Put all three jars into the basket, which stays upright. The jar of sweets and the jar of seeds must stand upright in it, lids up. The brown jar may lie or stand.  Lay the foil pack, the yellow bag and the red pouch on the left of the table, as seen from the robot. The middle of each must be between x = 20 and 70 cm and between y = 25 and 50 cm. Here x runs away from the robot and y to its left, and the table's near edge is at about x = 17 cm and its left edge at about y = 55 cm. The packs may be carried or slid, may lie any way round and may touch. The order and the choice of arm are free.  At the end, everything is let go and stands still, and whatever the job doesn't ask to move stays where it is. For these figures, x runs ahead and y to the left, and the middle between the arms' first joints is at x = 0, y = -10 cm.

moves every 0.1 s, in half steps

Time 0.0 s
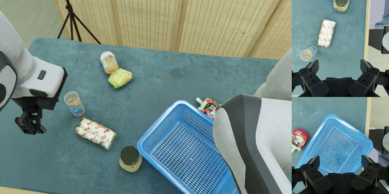C558 R563640305503600499486500401085e544554188 L438637324500600500484500401085e421554207

L507526507500504500500
L513552516500508500500
L525594531500512500500
L530614540500516500500
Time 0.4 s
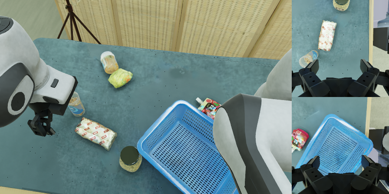C558 R563640305503600499486500401085e544554188 L441651328499600500477499403085e422551216

L534626541500518500500
L532624542500518498500
L532620542500516498500
L532622542500516500500
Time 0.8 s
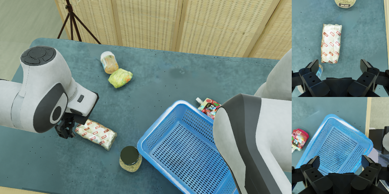C558 R563640305503600499486500401085e544554188 L447674334500600499466499406085e426546238

L532620540502516500500
L530618540502516500500
L516590524500510500500
L506564513
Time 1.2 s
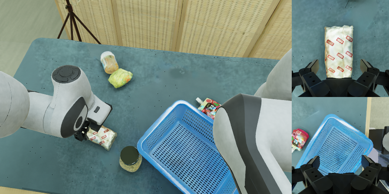C558 R563640305503600499486500401085e544554188 L453698341500600499456499410085e433550267

L501522504
L498504502
hold
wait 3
L498518500
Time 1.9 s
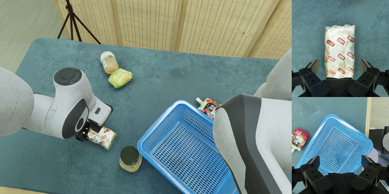C558 R563640305503600499486500401085e544554188 L453701341499600499456499410085e434552271

L498536502
L501546504
L501542504
L501534504
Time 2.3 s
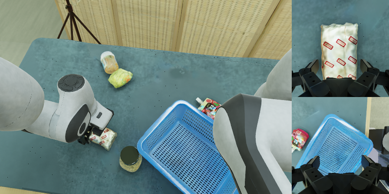C558 R563640305503600499486500401085e544554188 L453709341499600499456499410085e435555278

L500534502
L501522504502498500460
L503508504502498500460
L502498502500500500460
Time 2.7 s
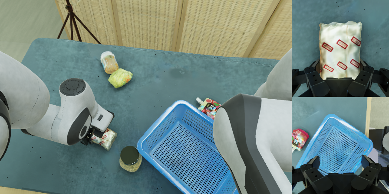C558 R563640305503600499486500401085e544554188 L453713342500600500457500410068e436557282

L500498500500500500460
L500500498500500500460
L500502500500500500460
L500490500500500500460
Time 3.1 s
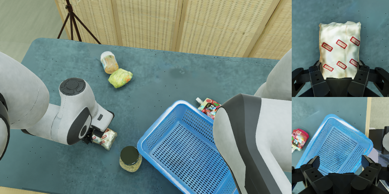C558 R563640305503600499486500401085e544554188 L453713342500600500457499410061e436557281

L500480500500500500460
L500464500
L500458498
L502474498
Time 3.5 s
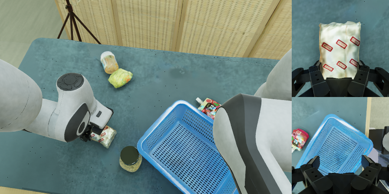C558 R563640305503600499486500401085e544554188 L453707342499600500457500410061e435554276

L502492498
hold
hold
hold
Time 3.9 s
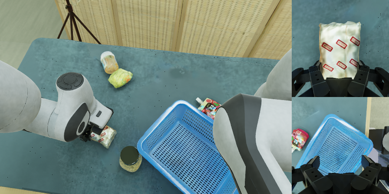C558 R563640305503600499486500401085e544554188 L453706342499600500457499410061e435554275

hold
hold
R478512503500498500500 L483492482
R454524505500496500500 L466486465
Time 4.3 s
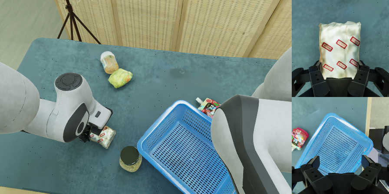C558 R561642305502600499488500401085e544554189 L451706340499600499457499410061e434553274

R417544510500492500500 L421484469
R399554513500490502500 L389484490500502500490
R389558514500490502500 L365492514
R391558514500492502500 L367494520
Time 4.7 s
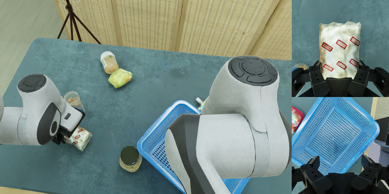C558 R540653307502600499495500400085e546552194 L427703338499600500456499410061e427551269

R391558516500492500500 L372504521500504500490
R389560516500490500500 L369514519
R389558516500490502500 L399538513
R389556516500490502500 L433552514
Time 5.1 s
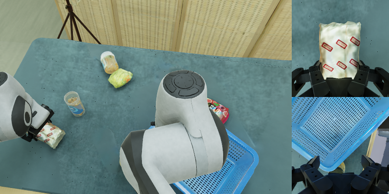C558 R516665310501600500503500400085e545548208 L402707341499600499455499411061e421553275

R389556514500490502500 L479546509
R387558515500490502500 L497528505
R395562516500492502500 L502506502
R405564516500492500500
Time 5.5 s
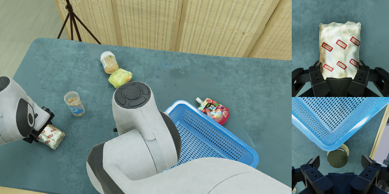C558 R494677312500600500510500401085e541547227 L401712342500600499455499411061e420557282

R443560511
R477552507
R503526504
R498508502
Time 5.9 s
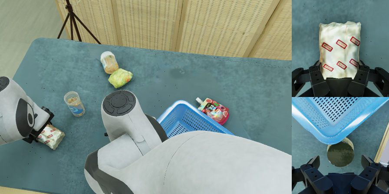C558 R488686314500600500511500401085e538548239 L401712342500600500455499411061e419557282

R496496501
hold
hold
hold
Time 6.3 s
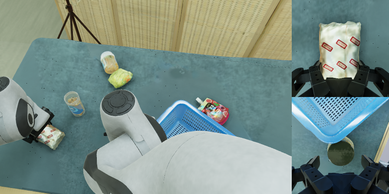C558 R488686314500600500511500401085e538549240 L401712342500600500455499411061e419557282

R504524499 L500498500500500500524
R506546499 L500498500500500500524
R504558501 L500470500500500500524
R501548504 L500442500500500500517
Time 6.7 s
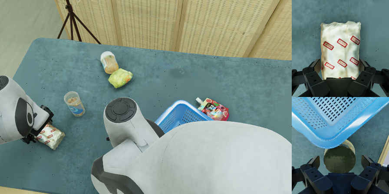C558 R489693313500600499512499401085e538550246 L401711343499600500455500411077e420556281

R499520504500500500460 L511398504498498498509
R498506502500498500460 L522378511498494500500
R498498502500500500460 L550384535498486500493
R500500500500500500460 L568404551498478500493
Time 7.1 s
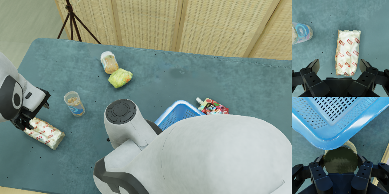C558 R489696313500600500512500401063e538551249 L408685348500600501462501408080e423548260

R493498497500500500460 L585432566498476500500
R487498492500500500460 L588442572498474502500
R478488489500500500460 L585470570498472500500
R476478489500500500460 L581496569496472501500
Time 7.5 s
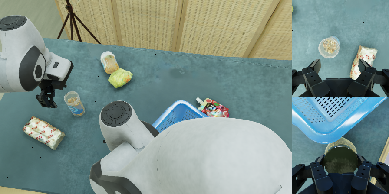C558 R486695312500600500512500401061e537551247 L427675363500600500481500402078e426549263

R479466493 L547530544498484500500
R483460492 L519540517498494502500
R491474495 L494526499
R498492498 L496506501
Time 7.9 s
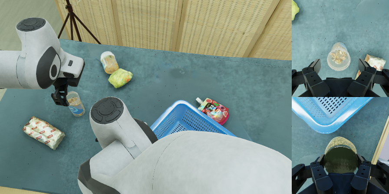C558 R483688311501600500512500401061e537549242 L432682367500600499486499401078e428551271

R500504500 L498494502
L498496498
L497498496
L498498498
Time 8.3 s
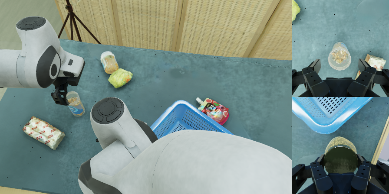C558 R483689311500600500512500401061e537549242 L432681367500600500486499401078e428551271

hold
hold
hold
R500470500 L498520500
R500440500 L498540500
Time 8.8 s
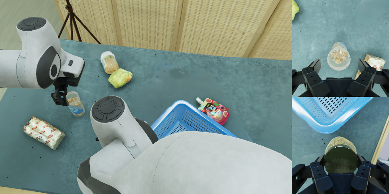C558 R483686311500600500512500401061e538549239 L432683367499600499486499401078e428552272

R504392497 L498558502
R503370495 L501558504
R516380498 L501544504
R529402502 L501534504
